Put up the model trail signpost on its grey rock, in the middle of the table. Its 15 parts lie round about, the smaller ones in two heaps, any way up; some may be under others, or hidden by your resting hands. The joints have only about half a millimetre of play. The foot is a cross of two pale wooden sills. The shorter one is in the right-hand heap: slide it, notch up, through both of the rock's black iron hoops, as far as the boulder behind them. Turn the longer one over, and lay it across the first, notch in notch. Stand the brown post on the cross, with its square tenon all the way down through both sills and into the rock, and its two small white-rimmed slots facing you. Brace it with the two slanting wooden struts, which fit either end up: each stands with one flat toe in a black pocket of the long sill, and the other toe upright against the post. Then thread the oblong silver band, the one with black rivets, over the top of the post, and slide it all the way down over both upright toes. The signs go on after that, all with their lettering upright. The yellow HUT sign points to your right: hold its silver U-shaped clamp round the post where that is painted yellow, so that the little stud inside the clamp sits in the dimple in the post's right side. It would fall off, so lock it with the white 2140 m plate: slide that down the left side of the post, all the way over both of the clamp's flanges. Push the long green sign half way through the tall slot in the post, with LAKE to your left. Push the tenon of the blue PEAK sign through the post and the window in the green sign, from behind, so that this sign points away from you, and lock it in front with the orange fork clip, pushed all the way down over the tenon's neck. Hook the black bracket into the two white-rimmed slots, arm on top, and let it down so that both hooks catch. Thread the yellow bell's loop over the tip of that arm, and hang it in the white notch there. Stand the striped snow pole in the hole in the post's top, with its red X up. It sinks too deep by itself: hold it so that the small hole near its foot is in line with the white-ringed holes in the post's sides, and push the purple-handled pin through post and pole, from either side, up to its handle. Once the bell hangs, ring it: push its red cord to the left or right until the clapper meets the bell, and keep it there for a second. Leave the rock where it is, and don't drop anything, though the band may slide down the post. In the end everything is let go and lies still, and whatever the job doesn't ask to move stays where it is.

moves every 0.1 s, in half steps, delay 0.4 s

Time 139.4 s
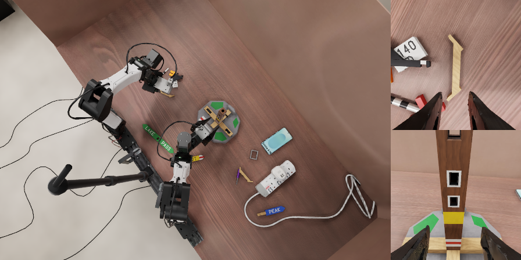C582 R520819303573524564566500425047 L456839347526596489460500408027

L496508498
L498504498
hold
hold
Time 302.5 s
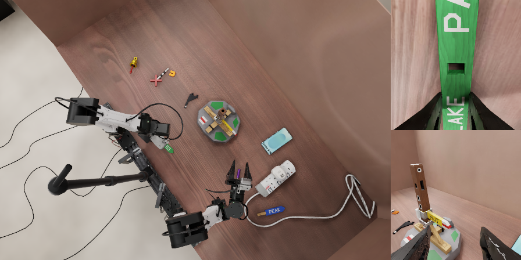C582 R545798259513496599599508488046 L447852294500600500432500426025

L570474530510510467490
L572496536514512467490
L572500542518514467490
L561504547520514471490
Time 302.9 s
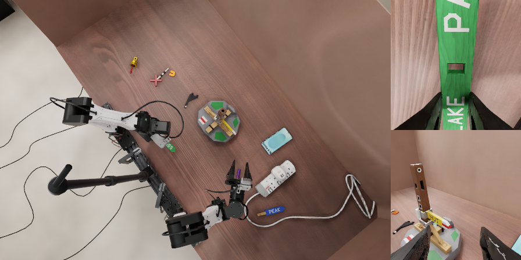C582 R545798259513496599599508488046 L450846295506600501433505426025

L538500536517510481490
L540490536519510481490
L550482541521508475490
L542482536519506479490
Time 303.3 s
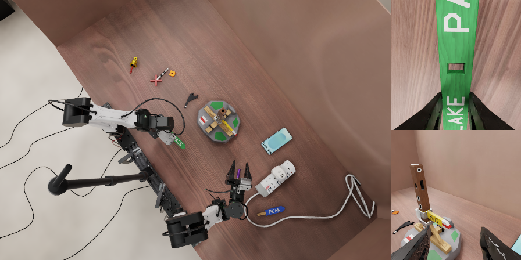C582 R545798259513496599599508488046 L464844300529596506434524429025

L536480540521506479490
L545474546525506475490
L534476540521504479490
L531472544523504481490
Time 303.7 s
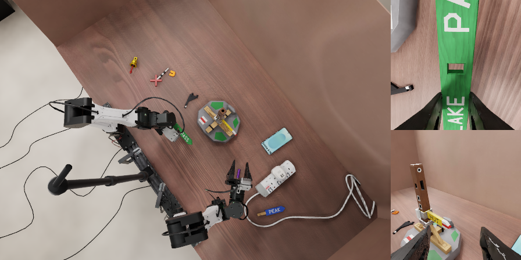C582 R545798259513496599599508488046 L474842306544589513436541435025

L535466552527502476490
L542450562532500470490
L534448564536498472490
L522448565539496474490
